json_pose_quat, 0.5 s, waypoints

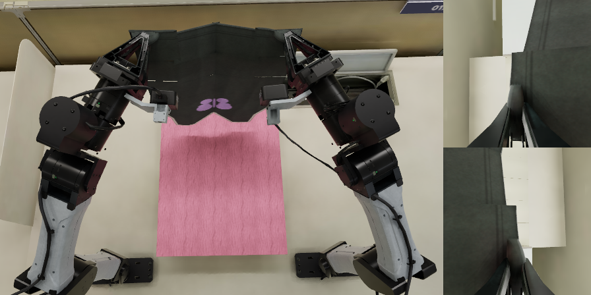R 364 -117 613, 86 49 17, -20 1 98, 11. L 362 127 621, 85 -50 18, 21 0 -98, 12. Camera 9 8 1126, 31 -1 -95, -3 -100 0
{"right": {"position": [0.364, -0.117, 0.613], "rotation": [0.419, 0.292, 0.576, 0.639], "gripper": 0.011}, "left": {"position": [0.362, 0.127, 0.621], "rotation": [0.417, -0.285, 0.572, -0.646], "gripper": 0.012}}

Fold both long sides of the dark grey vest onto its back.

{"right": {"position": [0.366, -0.117, 0.610], "rotation": [0.418, 0.294, 0.577, 0.637], "gripper": 0.000}, "left": {"position": [0.367, 0.125, 0.614], "rotation": [0.413, -0.289, 0.577, -0.642], "gripper": 0.000}}
